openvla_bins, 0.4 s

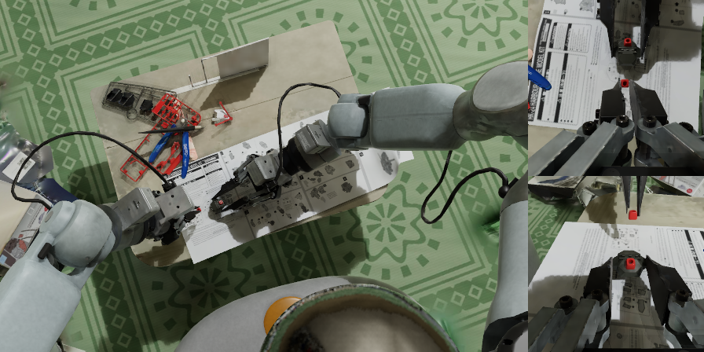R -83 52 1230, -82 50 28, -46 -87 19, 26. L -123 62 1200, 48 -7 87, 47 86 -19, 6. Camera 1237, 0 -21 -98

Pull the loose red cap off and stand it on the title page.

129 129 132 128 128 128 38 120 133 141 121 113 131 0
